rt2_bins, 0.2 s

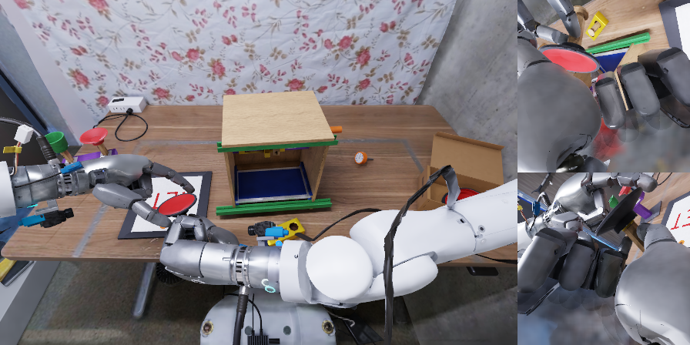R 278 170 222, 90 44 -5, 43 -90 -7, 12, tips -53 -153 226, -54 -174 228, -20 -142 134, -1 -145 130, 17 -145 120. L 289 186 244, -37 -59 -72, 92 -12 -37, 86, tips -88 119 215, -91 224 213, -35 150 115, -16 152 116, 7 157 113. Camera 42 28 609, 68 1 -74, 0 -100 -1

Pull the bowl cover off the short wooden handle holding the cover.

0 128 128 128 128 128 128 255 128 128 128 128 128 128 128 128 128 128 128 128 128 128 128 127 126 125 128 128 128 47 129 130 129 128 127 128 128 128 128 128 128 128 128 128 128
